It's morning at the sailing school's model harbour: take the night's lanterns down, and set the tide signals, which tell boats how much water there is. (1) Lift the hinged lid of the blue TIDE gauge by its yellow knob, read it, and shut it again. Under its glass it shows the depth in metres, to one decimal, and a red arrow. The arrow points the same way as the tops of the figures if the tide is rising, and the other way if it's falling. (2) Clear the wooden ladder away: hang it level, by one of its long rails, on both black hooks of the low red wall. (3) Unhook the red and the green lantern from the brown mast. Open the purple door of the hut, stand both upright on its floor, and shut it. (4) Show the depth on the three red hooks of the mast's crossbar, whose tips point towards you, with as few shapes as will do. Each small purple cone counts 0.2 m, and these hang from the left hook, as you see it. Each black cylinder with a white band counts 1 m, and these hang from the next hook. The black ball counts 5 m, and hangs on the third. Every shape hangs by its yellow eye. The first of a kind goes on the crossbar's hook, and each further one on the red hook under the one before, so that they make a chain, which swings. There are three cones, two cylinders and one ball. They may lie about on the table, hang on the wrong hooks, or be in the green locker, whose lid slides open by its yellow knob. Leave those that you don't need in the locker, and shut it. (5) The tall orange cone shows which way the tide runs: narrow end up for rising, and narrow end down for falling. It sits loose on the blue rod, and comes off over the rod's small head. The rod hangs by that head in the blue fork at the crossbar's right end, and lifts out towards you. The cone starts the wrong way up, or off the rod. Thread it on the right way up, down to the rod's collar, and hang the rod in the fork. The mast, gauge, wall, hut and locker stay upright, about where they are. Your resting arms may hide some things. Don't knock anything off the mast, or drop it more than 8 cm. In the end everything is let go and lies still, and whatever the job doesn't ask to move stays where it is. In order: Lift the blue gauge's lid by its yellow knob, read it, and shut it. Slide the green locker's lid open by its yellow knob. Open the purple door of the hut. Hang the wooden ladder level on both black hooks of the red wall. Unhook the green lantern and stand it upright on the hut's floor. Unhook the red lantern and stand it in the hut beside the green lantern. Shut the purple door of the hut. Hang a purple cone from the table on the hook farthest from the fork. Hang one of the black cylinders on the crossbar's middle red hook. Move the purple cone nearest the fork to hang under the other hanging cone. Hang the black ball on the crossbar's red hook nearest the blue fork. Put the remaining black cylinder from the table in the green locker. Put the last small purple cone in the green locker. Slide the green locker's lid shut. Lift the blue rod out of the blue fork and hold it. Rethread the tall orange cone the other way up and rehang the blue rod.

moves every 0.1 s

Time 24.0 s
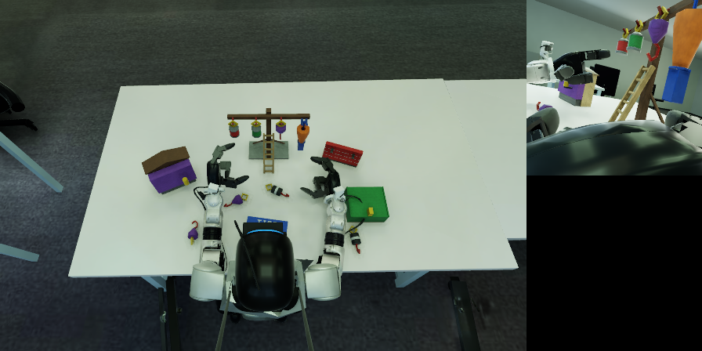C562 R534727369409470528535478591096e547735293 L478709370592470524463445575095e456734298

R498499497501498497460
R495498494502495494460
R491496490503491489460
R489495487504488486460
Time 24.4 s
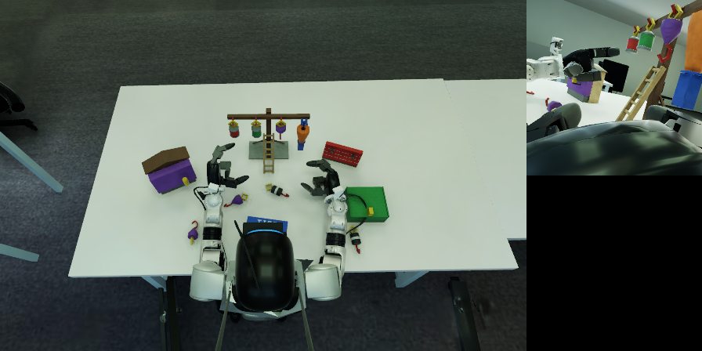C562 R532726367405476521527473592055e549734293 L478709370592470524463445575095e456734298

R486496484504486484471
R484496482505485483483
R484495481505485483492
R484495481505484484500
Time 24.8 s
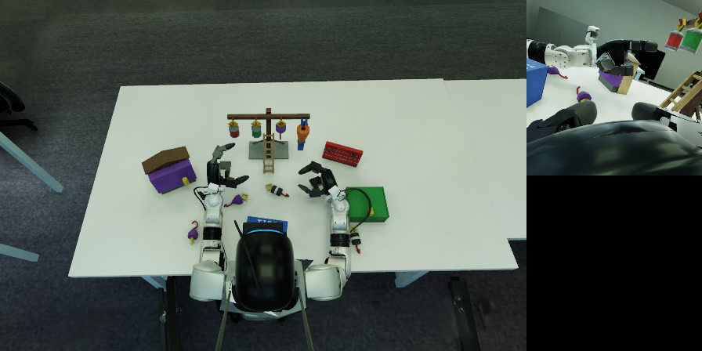C562 R527724360400495502503464593033e553733292 L478709370592470524463445575095e456734298

R484495481505484484500
R484496481505484484500
R484494481506484484500
R484493481506484485500
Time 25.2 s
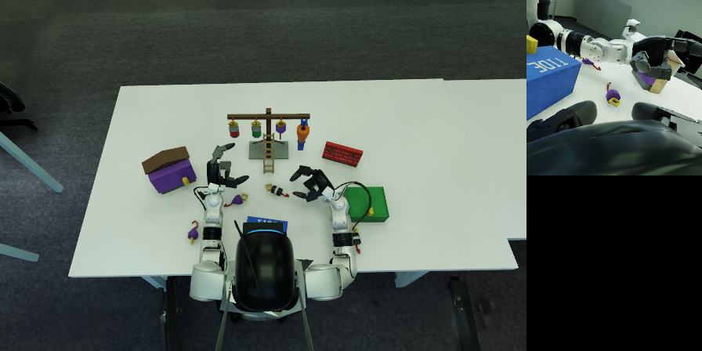C562 R521723354403514482478461589033e556731292 L478709370592470524463445575095e456734298

R485493482506483485500
R486493482506483485500
R487493482506484485500
R486493482506484485500
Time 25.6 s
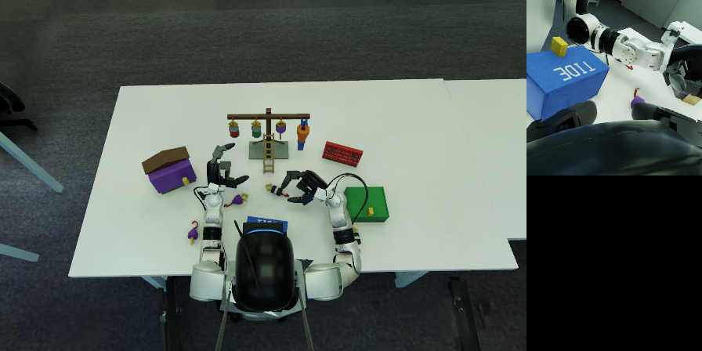C562 R515721347413533463452460578033e559728294 L478709370592470524463445575095e456734298

R487493482506484485500
R488494483506485485500
R489495483505485485500
R489494483505485485500
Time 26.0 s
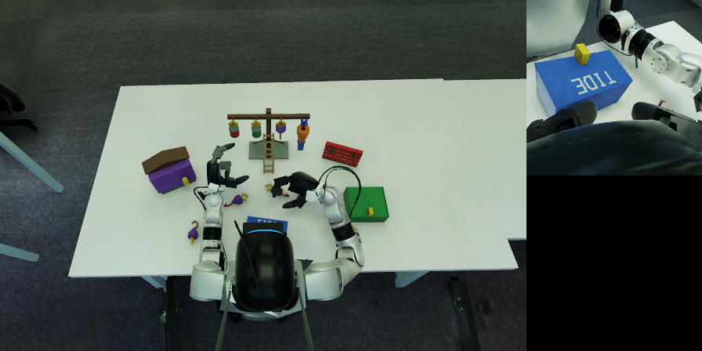C562 R509718340430551450430466562033e560724298 L478709370592470524463445575095e456734298

R490495483505485485500
R490496482505485485500
R490498482505485485500
R491499482505486485500
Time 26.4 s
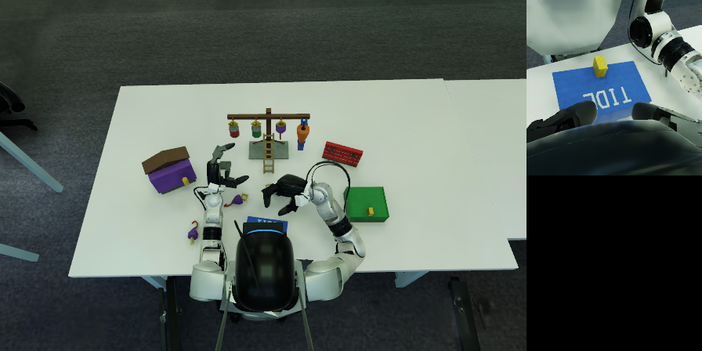C562 R505717333450564442415475546033e560720303 L478709370592470524463445575095e456734298

R491501482505486485500
R492502483505487486500
R495501490503492491500
R496502492502494493500
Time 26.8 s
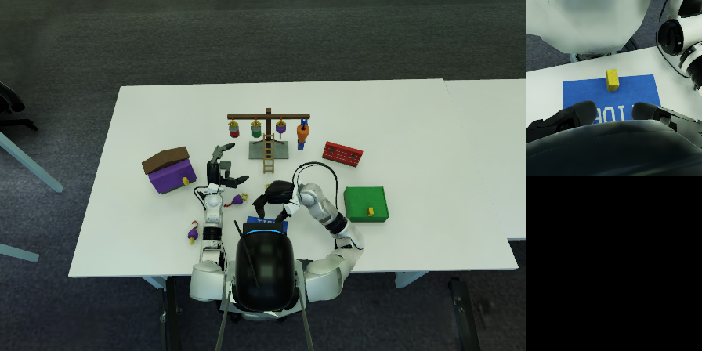C562 R501718326474575439404488527033e559717307 L478709370592470524463445575095e456734298

R496501493502495494500
R496501493503495494500
R497500495502496495500
R498500499501499497500
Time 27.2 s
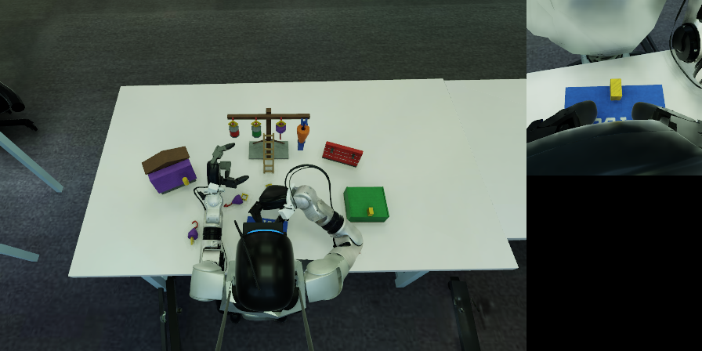C562 R500719322485578440402495519033e558716309 L478709370592470524463445575095e456734298

R498500499501499497500
R498500499502499497500
R498500498502498497500
R498500499502499498500
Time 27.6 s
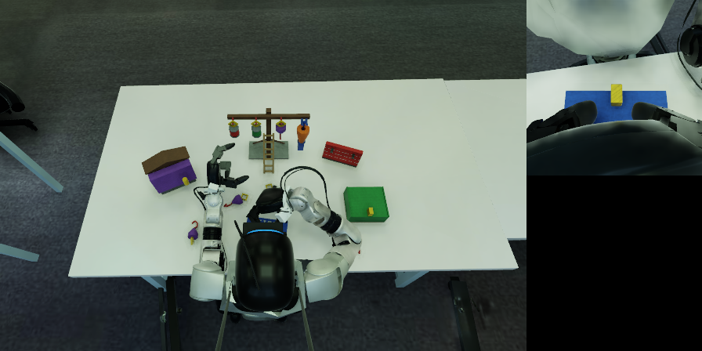C562 R499720320491580440401499514033e557715310 L478709370592470524463445575095e456734298

hold
R500498503
R500497504
R500497505
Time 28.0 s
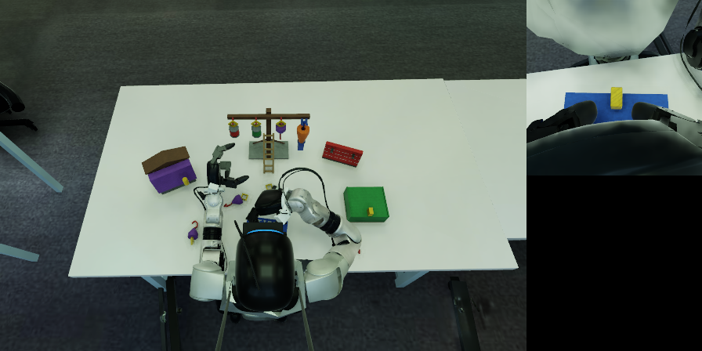C562 R499721319493580441401500513033e557715310 L478709370592470524463445575095e456734298

R500497505
R500497505
R501497505
R501497504
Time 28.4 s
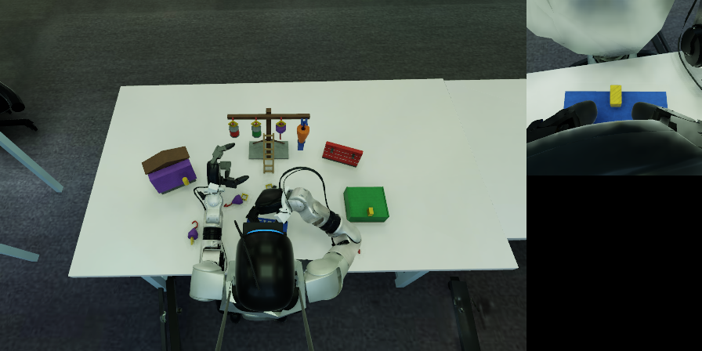C562 R499720320491580441401500514033e557715310 L478709370592470524463445575095e456734298

R500498502
hold
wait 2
R498508494
R497516488
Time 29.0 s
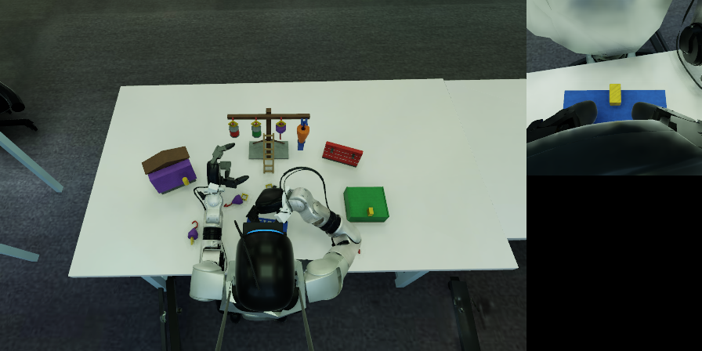C562 R499721320490580441401499515033e557716310 L478709370592470524463445575095e456734298

R497519485
R497517487
R498513491
R499510493
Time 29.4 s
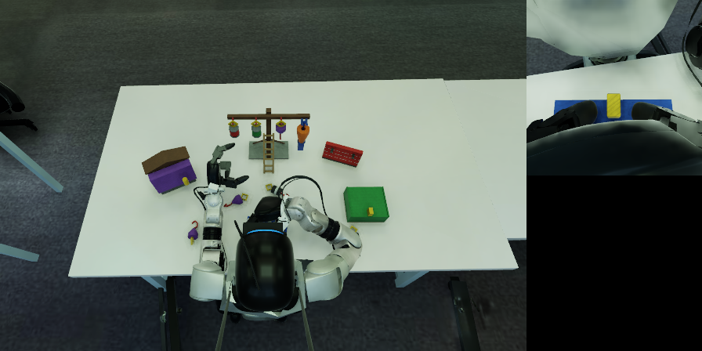C562 R498726316490581442401499515033e557719307 L478709370592470524463445575095e456734298

R500506495499499499469
R500504496499499499469
R500503497499499499481
R500502498499500499492
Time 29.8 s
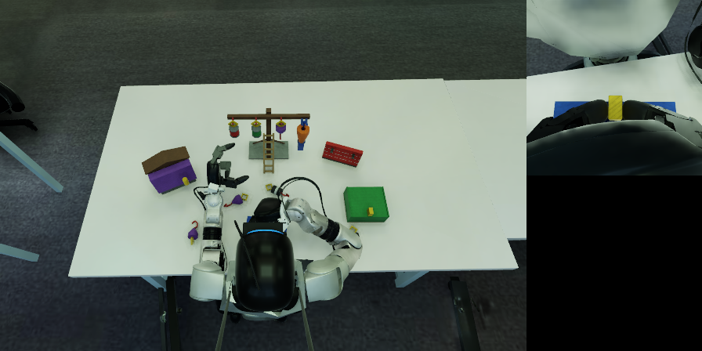C562 R498727315491581441401499515012e558719306 L478709370592470524463445575095e456734298

R500502498499500500492
R500502498500500500492
R500500499496499500492
R501498499493499501492
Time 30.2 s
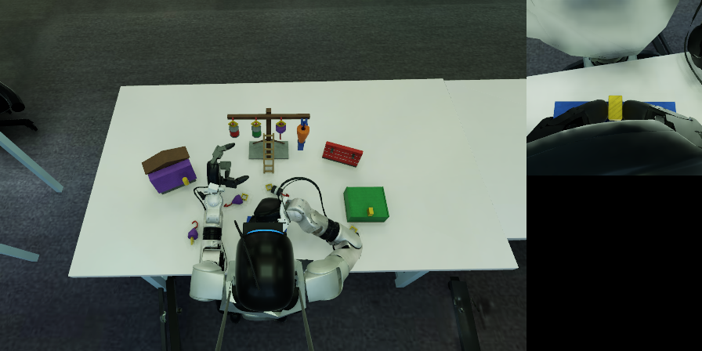C562 R498727315491580440401499515012e557719306 L478709370592470524463445575095e456734298

R501495501487500501492
R501492502484500502492
R501489503481500503492
R502488504479500504492
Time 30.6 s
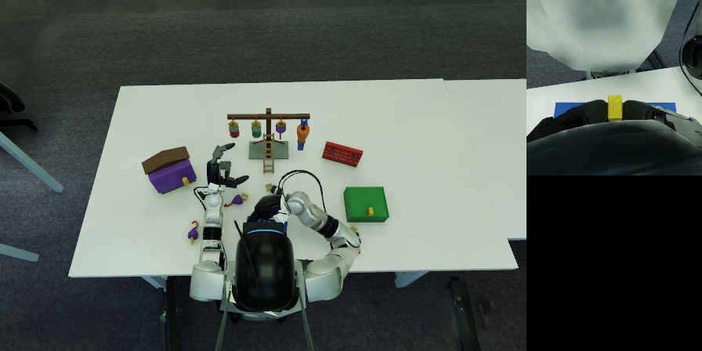C562 R498725316490569429401500515012e556719308 L478709370592470524463445575095e456734298

R502487505478500504492
R502487506477500504492
R502487507477500504492
R502488508478500505492
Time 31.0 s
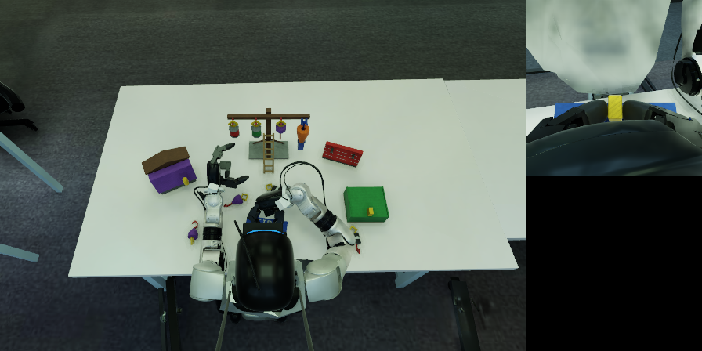C562 R498721318487545412401501515012e553719310 L478709370592470524463445575095e456734298

R502488509478500505492
R502489509478500505492
R503489510478500505492
R503490511478500505492
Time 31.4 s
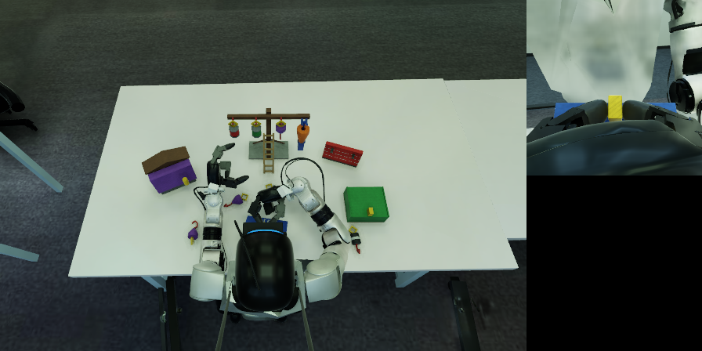C562 R498719321486519403401500515012e550719311 L478709370592470524463445575095e456734298

R502491510480500504492
R502492509482500504492
R502494507488501503492
R502494506490501503492
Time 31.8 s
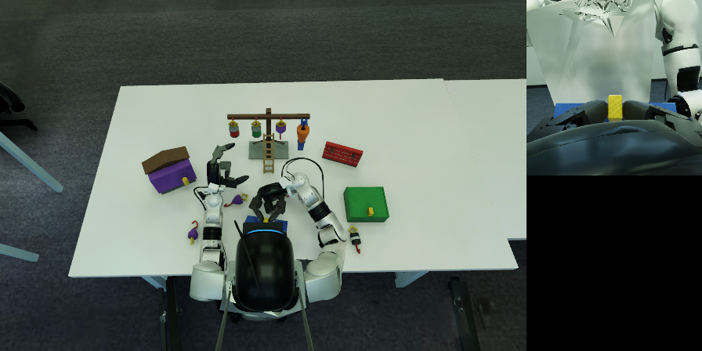C562 R499717324485499401401500515012e548719312 L478709370592470524463445575095e456734298

R502495506491500502492
R501495504493500502492e501494504
R501496503497500501492e503494503
R500497500
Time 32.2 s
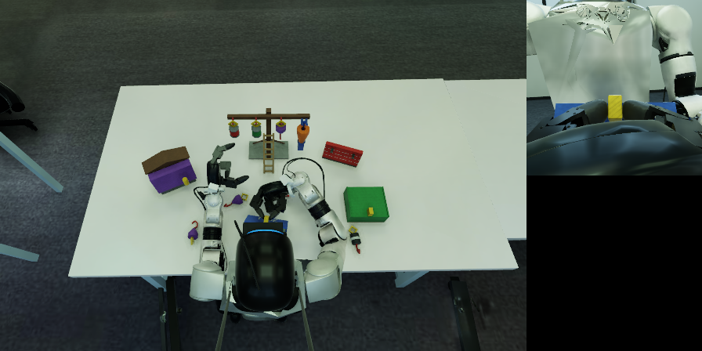C562 R499717325484492402401501516012e548718313 L478709370592470524463445575095e456734298

R500497500
R500497500
R500497500
R500497500
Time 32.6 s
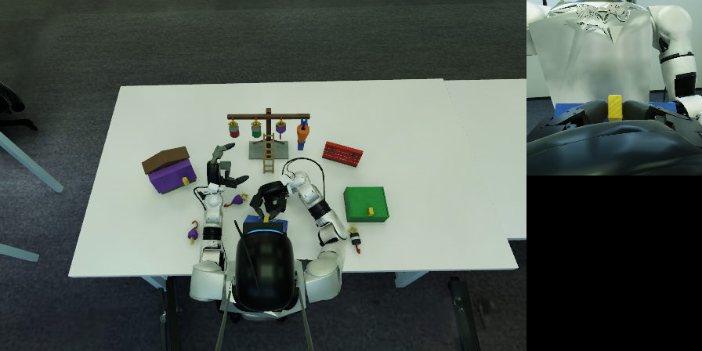C562 R499717325485492402401501515012e548718313 L478709370592470524463445575095e456734298

R500497500
R500497500
R500498500
hold
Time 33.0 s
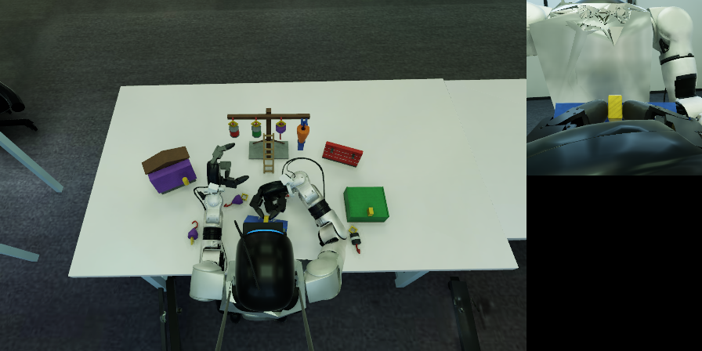C562 R499716325485492401401500515012e548718313 L478709370592470524463445575095e456734298

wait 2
R500500499503500500492
R500500497506500500492
R499502495510500499492
R499504494513500498492
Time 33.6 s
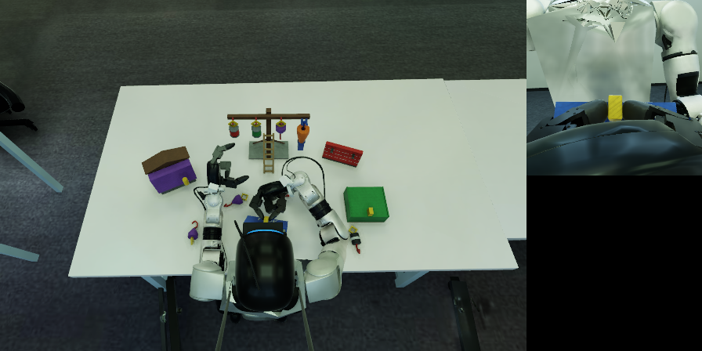C562 R499716324486500401401499514012e549718313 L478709370592470524463445575095e456734298

R499506493516501497492
R499507492518501496492
R498509491519501496492
R498510490519500496492
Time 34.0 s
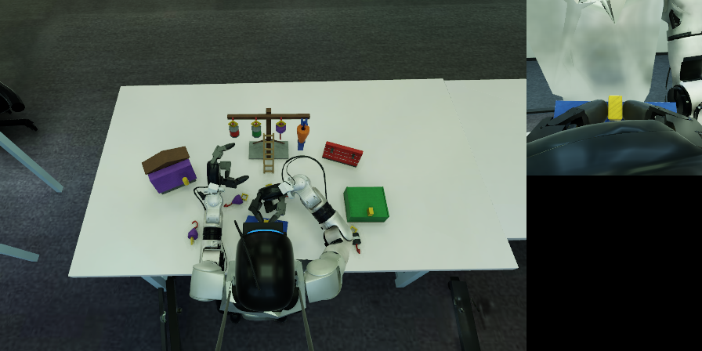C562 R499717321485522404401499515012e552717312 L478709370592470524463445575095e456734298

R498511491519500496492
R498511491519500496492
R498512492519500496492
R499513492519501496492
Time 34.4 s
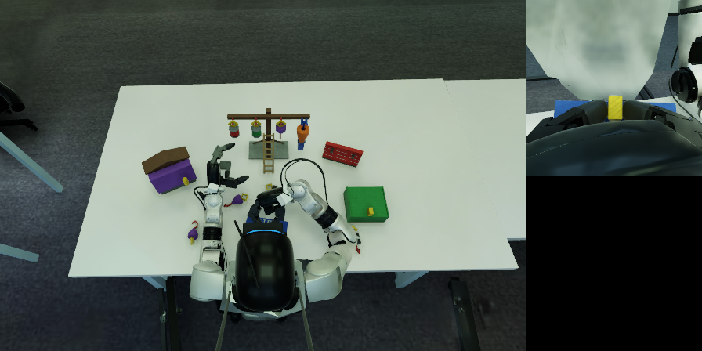C562 R498719318487545412401499514012e555717310 L478709370592470524463445575095e456734298

R499514493519501496492
R499514494519501496492
R499513495518500496492
R499513495517501496492
